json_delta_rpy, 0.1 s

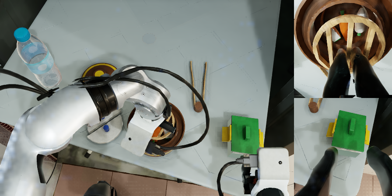R 237 -250 115, 79 -3 -62, 7 -99 14, 34. L 305 -28 114, 16 -6 -99, 38 93 0, 4. Camera 88 -32 681, 43 5 -90, 11 -99 0

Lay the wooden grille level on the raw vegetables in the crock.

{"right": {"grip": 0.49}, "left": {"position": {"x": -0.3, "y": -0.4, "z": -10.6}, "rotation": {"roll": 0.1, "pitch": 0.1, "yaw": -0.1}, "grip": 0.00}}
